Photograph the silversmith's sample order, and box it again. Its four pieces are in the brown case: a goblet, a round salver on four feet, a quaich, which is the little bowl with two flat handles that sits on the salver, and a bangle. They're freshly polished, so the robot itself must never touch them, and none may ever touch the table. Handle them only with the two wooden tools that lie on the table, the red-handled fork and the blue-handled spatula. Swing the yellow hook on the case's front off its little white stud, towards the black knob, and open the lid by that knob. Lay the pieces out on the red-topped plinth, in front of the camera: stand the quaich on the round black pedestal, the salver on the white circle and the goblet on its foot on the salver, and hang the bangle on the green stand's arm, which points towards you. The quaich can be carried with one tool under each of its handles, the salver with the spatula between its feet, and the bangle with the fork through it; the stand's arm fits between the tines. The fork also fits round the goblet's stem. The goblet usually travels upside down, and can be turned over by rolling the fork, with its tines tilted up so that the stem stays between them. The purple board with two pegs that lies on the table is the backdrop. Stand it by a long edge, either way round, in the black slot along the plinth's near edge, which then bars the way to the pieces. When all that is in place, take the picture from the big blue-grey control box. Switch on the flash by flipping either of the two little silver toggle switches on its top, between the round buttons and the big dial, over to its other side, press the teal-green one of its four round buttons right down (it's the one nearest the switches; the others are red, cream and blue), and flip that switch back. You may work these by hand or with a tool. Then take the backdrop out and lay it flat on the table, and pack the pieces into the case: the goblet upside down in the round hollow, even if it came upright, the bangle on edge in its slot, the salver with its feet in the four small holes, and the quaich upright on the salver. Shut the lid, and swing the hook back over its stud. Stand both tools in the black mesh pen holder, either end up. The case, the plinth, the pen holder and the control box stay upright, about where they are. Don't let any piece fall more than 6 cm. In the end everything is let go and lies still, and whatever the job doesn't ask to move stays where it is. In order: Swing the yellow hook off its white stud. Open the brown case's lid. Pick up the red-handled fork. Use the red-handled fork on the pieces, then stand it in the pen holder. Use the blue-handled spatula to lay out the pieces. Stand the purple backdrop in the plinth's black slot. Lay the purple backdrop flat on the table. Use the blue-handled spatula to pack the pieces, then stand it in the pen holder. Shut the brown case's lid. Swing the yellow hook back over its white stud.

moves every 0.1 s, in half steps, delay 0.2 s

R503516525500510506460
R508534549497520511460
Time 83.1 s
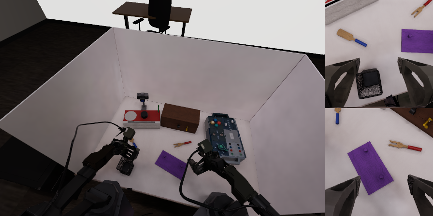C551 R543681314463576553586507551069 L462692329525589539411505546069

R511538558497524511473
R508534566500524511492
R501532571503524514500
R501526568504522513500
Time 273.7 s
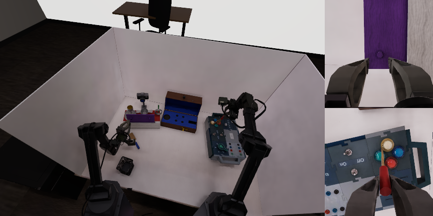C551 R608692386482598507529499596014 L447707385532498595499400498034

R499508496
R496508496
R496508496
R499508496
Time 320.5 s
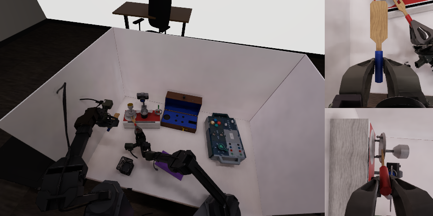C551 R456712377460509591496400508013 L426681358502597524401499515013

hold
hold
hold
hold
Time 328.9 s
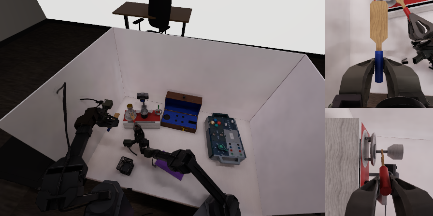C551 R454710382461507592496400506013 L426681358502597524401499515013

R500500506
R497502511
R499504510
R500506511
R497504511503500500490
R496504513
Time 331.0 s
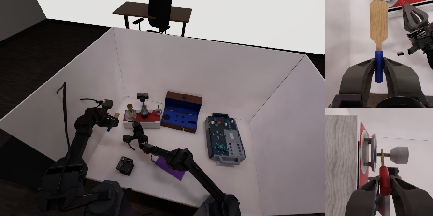C551 R451712391461506592496400505013 L426681358502597524401499515013

R493500516
R495496517
R492496514
R496498510
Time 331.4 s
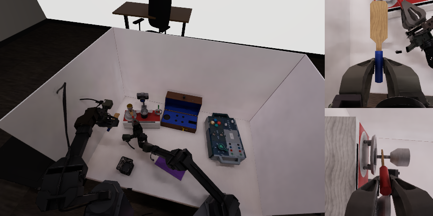C551 R450712393461506592496400505013 L426681358502597524401499515013

R499498504
hold
hold
hold
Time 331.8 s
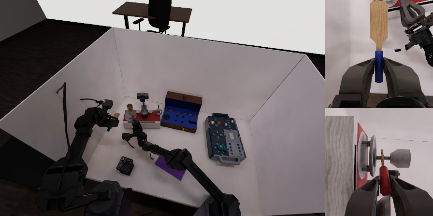C551 R449712395461506592496400505013 L426681358502597524401499515013

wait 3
R499496499
R500496500
R499496499
hold
R499496499
hold
hold
R499488501501502501490
R497476503503502503490
R499468501507502504490
R497460500511500505490
R499456499513500507490
R500456497513500507490
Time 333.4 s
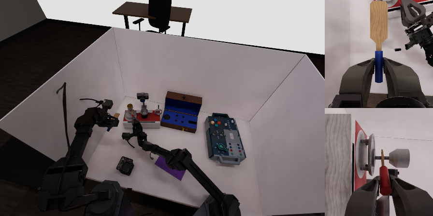C551 R450711395462505593497400504013 L426681358502597524401499515013

R500442489514500508490
R501430482514500508490
R506432456514500508490
R510450432513498507490
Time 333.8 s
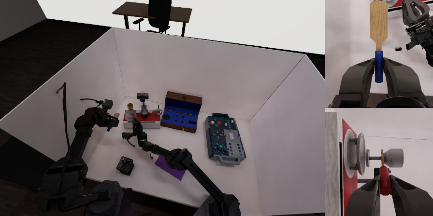C551 R451705395463496593500400496013 L426681358502597524401499515013

R511460414511496505490
R511464408511496505490
R526468413511498505490
R541472423511498505490
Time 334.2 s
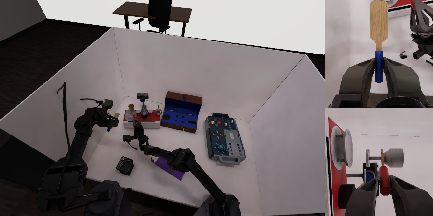C551 R454700385464491593502400491013 L426681358502597524401499515013

R532476447507498504490
R545482465507500504490
R560488469509500503490
R556488476509502503490
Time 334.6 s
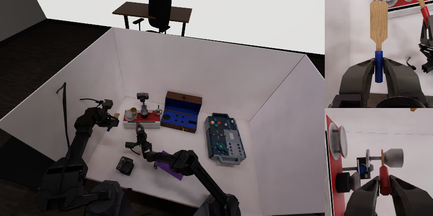C551 R462697374464485592505401486013 L426681358502597524401499515013

R566490486509502503490
R575492492507502504490
R565494496506502503490
R564496495506502503490
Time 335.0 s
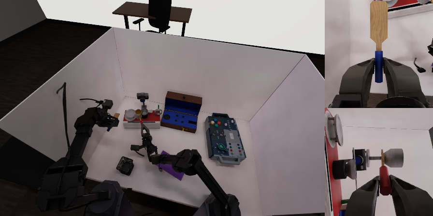C551 R472696371465480591506402481013 L426681358502597524401499515013

R562498491507502501490
R558498489507502501490
R541498492
R532500490
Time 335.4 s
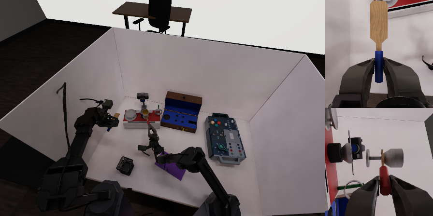C551 R482696371467476591507403477013 L426681358502597524401499515013

R531502488
R531504488
R527502490501498501490
R524504490
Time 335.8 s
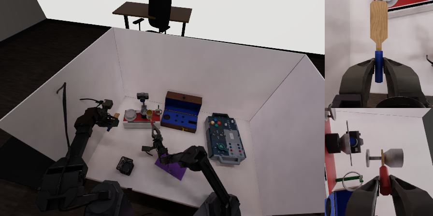C551 R487696370467475591507403476013 L426681358502597524401499515013

R522502491
R522504491
R515502493491490527490
R510504496478482554490
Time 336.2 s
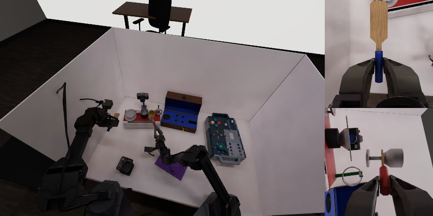C551 R490697369467475591507403476013 L426681358502597524401499515013

R506500494474478567490
R506502494474478570490
R506504494473478571490
R506506494471478570490
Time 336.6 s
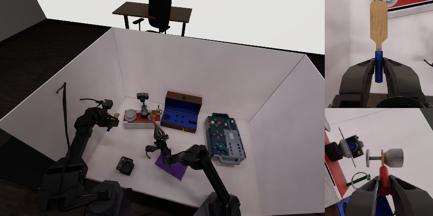C551 R491696369466474591542410490013 L426681358502597524401499515013

R504506496471478570490
R504506496471478570490
R504504496471478570490
R507504496473478568490
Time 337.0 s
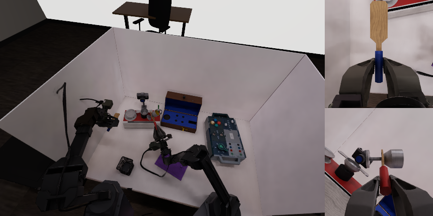C551 R492695369466474590582444515013 L426681358502597524401499515013

R506504494473478568490
R504506496473478568490
R503506494473476568490
R503504494473478568490
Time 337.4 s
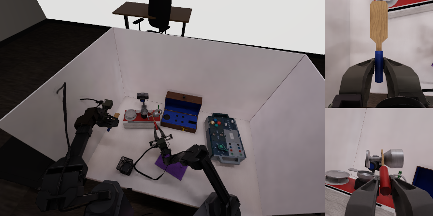C551 R492695369466474590594485531013 L426681358502597524401499515013

R504504496473478568490
R506506494473478568490
R506506494473478568490
R504506496473478568490
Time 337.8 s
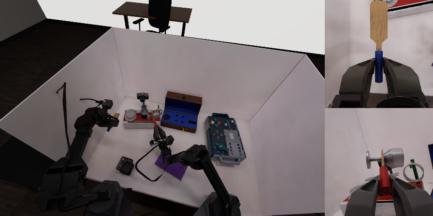C551 R493695369465474590581541543013 L426681358502597524401499515013

R504506496473478568490
R506506494474478567490
R503506494474478567490
R503506494474478567490
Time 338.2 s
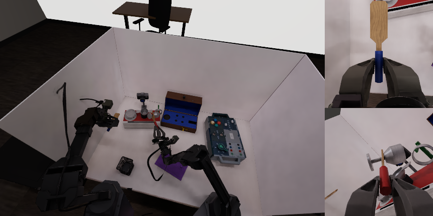C551 R493695369465473590545580541013 L426681358502597524401499515013

R501506496478482554490
R500506497484486540490
R499504499488488533490
R499504501488490530490
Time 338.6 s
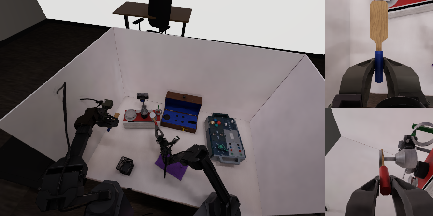C551 R494695370466473590509594532013 L426681358502597524401499515013

R497506500492494517490
R499506499497498506490
R500508497
R500508497
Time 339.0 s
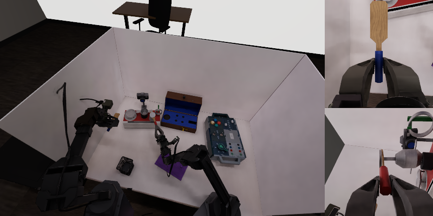C551 R494695370466473590491596526013 L426681358502597524401499515013

R501508496
R499508496
R500508497
R499510496
R499510496
R500508497
R500508497
hold
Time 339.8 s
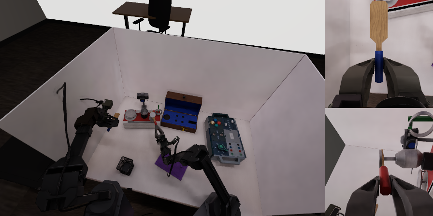C551 R494695370466472590491596526013 L426681358502597524401499515013

hold
R501504499
R530504504494506497490
R560510510487512496490
R565502513487514496490
R575490517487516499490
